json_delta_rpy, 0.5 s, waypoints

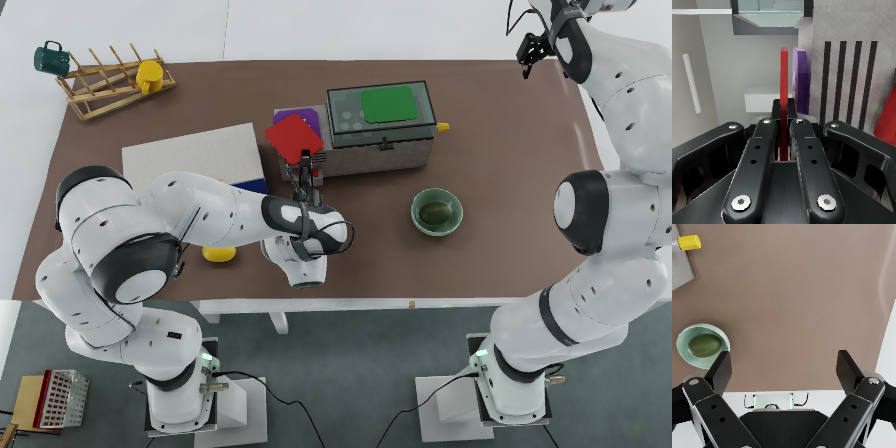R 528 -454 353, -11 -3 -99, -1 -100 3, 87. L 463 87 157, 100 2 0, 0 1 -100, 7. Camera -230 27 1163, 44 -1 -90, -2 -100 0

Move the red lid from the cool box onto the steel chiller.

{"left": {"position": {"x": 0.3, "y": -2.0, "z": -7.9}, "rotation": {"roll": -0.5, "pitch": 0.0, "yaw": -0.1}, "grip": 0.00}}
